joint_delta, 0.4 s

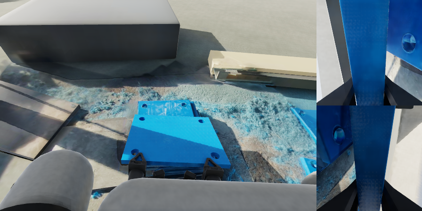R joints 40 40 -26 -118 -75 36 11, 360 -167 287, 93 -8 -35, 35 1 94, 25. L joints 33 39 -32 -112 -75 34 13, 375 133 282, 94 -2 -34, -34 4 -94, 26. Torso joints 219. Base. Camera 61 60 943, 69 0 -72, 3 -100 3

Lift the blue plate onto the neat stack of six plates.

R503451522576495454536497 L514448535572487445530501 B500500500
